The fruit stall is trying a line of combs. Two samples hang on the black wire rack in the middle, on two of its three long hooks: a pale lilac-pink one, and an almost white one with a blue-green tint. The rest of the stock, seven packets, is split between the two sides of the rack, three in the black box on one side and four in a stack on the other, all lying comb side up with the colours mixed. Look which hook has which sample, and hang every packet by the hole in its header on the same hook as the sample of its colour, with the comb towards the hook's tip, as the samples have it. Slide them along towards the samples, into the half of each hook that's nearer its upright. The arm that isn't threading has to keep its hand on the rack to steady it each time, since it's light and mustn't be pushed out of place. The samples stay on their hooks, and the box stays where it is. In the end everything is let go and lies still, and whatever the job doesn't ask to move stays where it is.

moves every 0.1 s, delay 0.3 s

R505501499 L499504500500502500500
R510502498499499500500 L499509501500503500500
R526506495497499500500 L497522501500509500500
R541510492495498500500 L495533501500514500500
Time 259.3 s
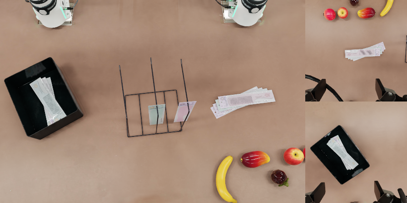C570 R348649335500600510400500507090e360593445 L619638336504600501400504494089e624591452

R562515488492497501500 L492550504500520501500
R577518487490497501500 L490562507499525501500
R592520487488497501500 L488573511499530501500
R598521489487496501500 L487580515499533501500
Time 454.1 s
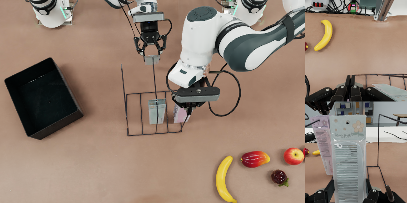C570 R497715373507538408400500492061e399613424 L530693308501590457400499495005e631622400

L501505501
L501505501
L501505501
L501505501
L501505501
L501505501
L501505501
L501505501
L501505501
L501505501
R500501499 L501505501
R500501498 L501505501
R500501498 L501505501
R500501497 L501505501
R500502497 L501505501
R500502497 L501505501
R500502497 L501505501
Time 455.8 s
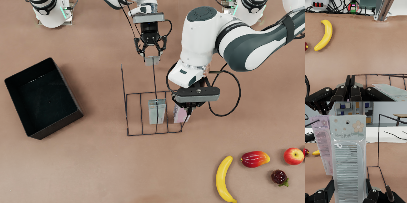C570 R497715373507538408400501492061e399614424 L530693308501590457400499495005e631622400

R501501497 L501505501
R501501497 L501505501
R501501497 L501505501
R500501498 L501505501
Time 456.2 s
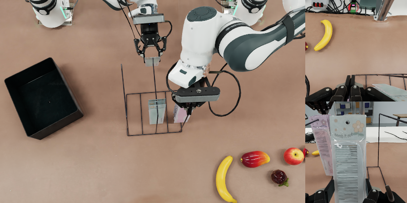C570 R497715372507538408400501492061e399614424 L530693308501590457400499495005e631622400

L501505501
L501505501
L501505501
L501505501
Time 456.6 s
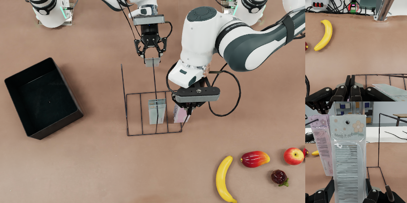C570 R498716371507538408400501492061e399614424 L530693308501590457400499495005e631622400

L501505501
L501505501
L501505501
L501505501
L501505501
L501505501
L501505501
L501505501
R500500498 L501505501
R500500498 L501505501
R500502495 L501505501
R500503493499500500490 L501505501
R501505490 L501505501
R501506488498501500490 L501505501
R502507485497501500490 L501505501
R502507482496501500490 L501505501
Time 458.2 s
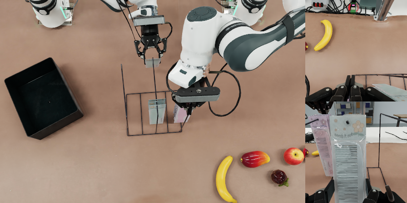C570 R498716370508537407400500492061e399615423 L530693308501590457400499495005e631622400

R503505480494501499490 L501505501
R503503478493501499490 L501505501
R503501478491502498490 L501505501
R503500479490502498490 L501505501
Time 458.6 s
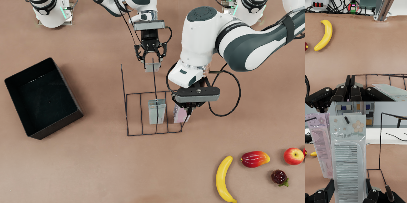C570 R498718364508535407400499491061e400617421 L530693308501590457400499495005e631622400

R503500480490502497490 L501505501
R503501481490502497490 L502505501
R504501480489502496490 L501505501
R504500480489502496490 L501505501
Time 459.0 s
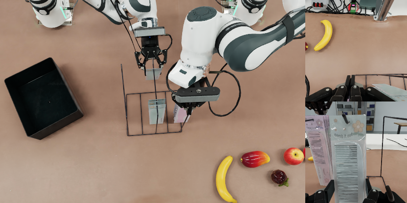C570 R498719357508528404400498491061e402620419 L530693308501590457400499495005e631622400

R504500480489502496490 L501505501
R504500480489502496490 L501505501
R504499480490502496490 L501505501
R504499480490502496490 L501505501
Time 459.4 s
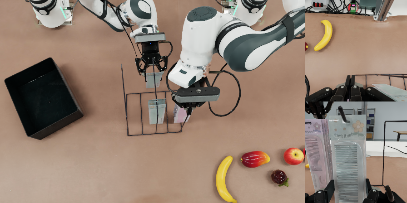C570 R499719351509520402400497491061e404624417 L530693308501590457400499495005e631622400

R504499480490502496490 L501505501
R504498480490501496490 L501505502
R504498480491501496490 L501505502
R504498480492501496490 L501505502
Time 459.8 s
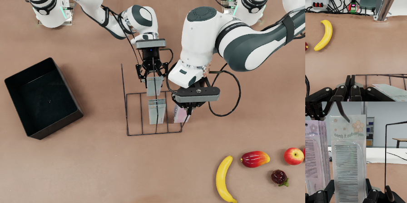C570 R499720344508511401400497491061e407628415 L530693308501590457400499495005e631622400

R504498480494501496490 L501505502
R504498480495501496490 L501505502
R504498480496501496490 L501505502
R505499480498501496490 L501505502
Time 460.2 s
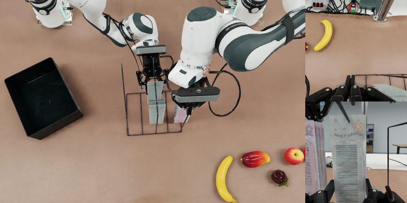C570 R500720336508504400400497491061e408633414 L530693308501590457400499495005e631622400

R505500479499501497490 L501505502
R506500479499500497490 L501505502
R505500480 L501505502
R505501481 L501505502
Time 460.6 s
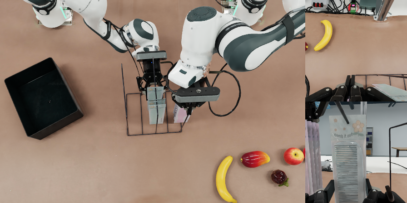C570 R500720330508501400400497492061e409635412 L530693308501590457400499495005e631622400

R504501486 L501505502
R504501490 L501505502
R504501495 L501505502
R503501498 L501505502
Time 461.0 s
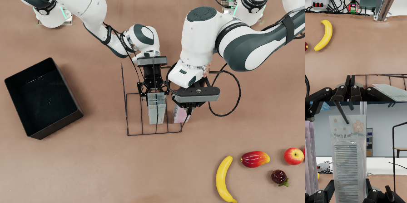C570 R500719323508500400400499492061e409637411 L530693308501590457400499495005e631622400

R503501499 L501505502
R502500500 L501505502
R502500500 L501505502
R502500500 L501505502
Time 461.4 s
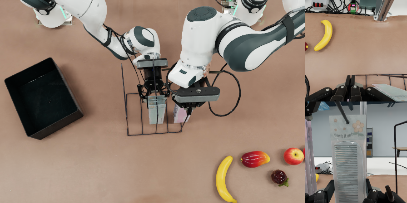C570 R501720322507500400400499493061e409638411 L530693308501590457400499495005e631622400

R502500500 L501505502
L501505502
L501505502
L501505502
L501505502
L501505502
L501505502
L501505502
L501505502
L501505502
R500500500500500499529 L501505502
R500500501500500499529 L501505502
R500500501500500499529 L501505502
R500500502500500499520 L501505502
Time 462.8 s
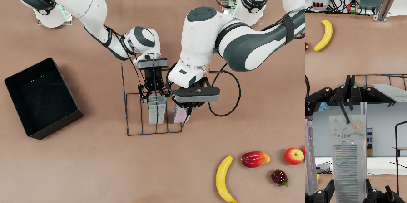C570 R501720322508500400400499492061e409638411 L530693308501590457400499495005e631622400

R499500509500500500508 L501504502501500500540
R498500515 L501504502501500500540
R495501533 L501504502501500500540
R491501551 L500500501501500501540
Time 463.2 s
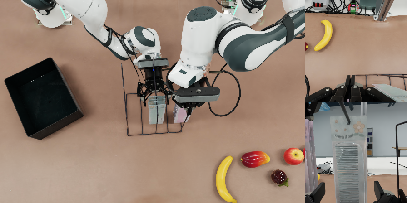C570 R502720322508500400400500492090e410638411 L530693308501590457400499495005e631622400

R486501577 L499488502500499501540
R482499596 L499481504500499502540
R479496603 L499464511500499501536
R476492603 L501450517500499501524
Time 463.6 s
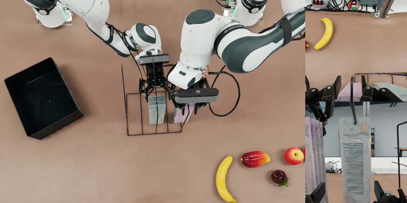C570 R504722332510500400400500490090e412637414 L531696309502591458400500496053e631622400

R475490587 L506441520500499499511
R475489571 L510438521
R476490547 L512448517498499497500
R477491530500503501500 L512460512498500496500e501477521
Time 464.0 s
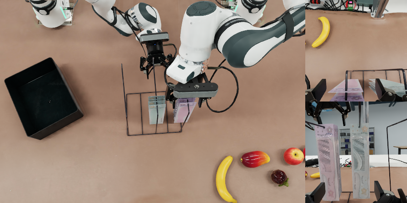C570 R504723359510500400400501490090e416635420 L527690313499591459400497496089e631621401

R478491515500503501500e494489502 L512475507499500496500e500483516
R479491507500504501500e492490499 L513486503500500496500
R480492503500504501500 L513491501500500496500
R481494502501503501500 L513493499500501496500
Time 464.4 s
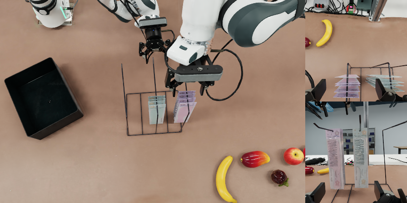C570 R503723375511500401401500489090e419633425 L527677318498591458400496494089e632616406

R481495502501503501500 L512493499500501497500
R482495502501503501500 L512493499499501497500
R484495502 L510492499
R489494502 L507493501
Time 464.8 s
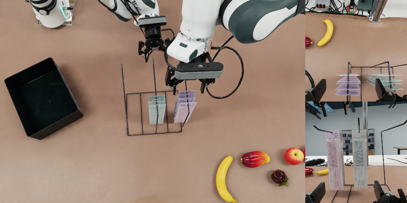C570 R502722375510499400400501490090e419633425 L527676318499591459400496494089e631614407

R494494502 L504494503
R498496501 L501497503
R500498500 L500500502
L499502501
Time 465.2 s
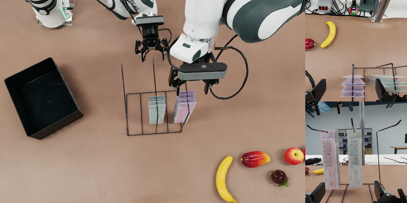C570 R498722376507500400400500493090e417631424 L530674317501591458400498495089e632613408

R502503499 L499503500
R502503499 L499502499
R502503499
R502503499 L498501499
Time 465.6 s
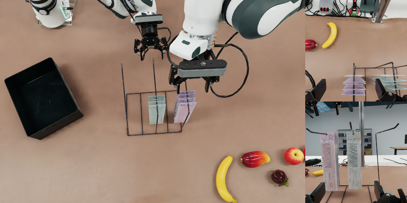C570 R497720376507500400400500493090e417630424 L530674318502590457400500495089e632612409

R502503499 L498501499
R502503499 L498501499
R502503499 L498501499
R502503499 L498501499
R502503499 L498501499
R502503500 L498501499
R502503500 L498501499
R502502500 L498501499
R502501500 L497501499
R502501500 L498501499
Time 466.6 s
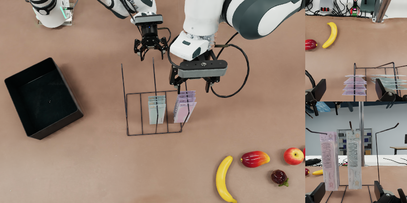C570 R497720376507500400400500493090e417630424 L531674318502591458400500495089e632612409

R502500500 L498501500
hold
hold
hold
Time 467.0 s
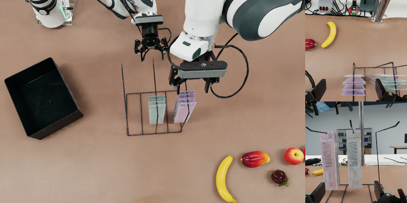C570 R498721376507500400400500493090e417630424 L530674318501591458400499495089e632613409

done
